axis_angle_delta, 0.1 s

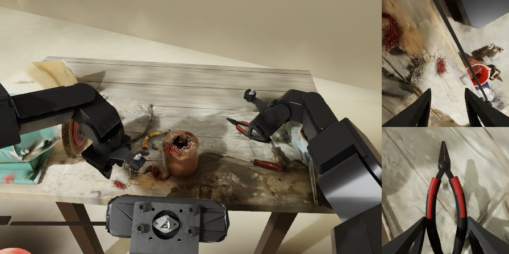R 639 -210 47, 26 33 -91, 79 -61 1, 53. L 434 180 94, -1 -1 -100, -88 48 0, 42. Camera -23 -16 729, 70 1 -72, 4 -100 3

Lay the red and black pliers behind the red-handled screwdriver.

right position: -0.1 3.2 -1.3; rotation: 0.25 0.25 0.94 2.1; gripper: 4.2
left rotation: 0.17 -0.41 -0.90 0.1; gripper: 4.4
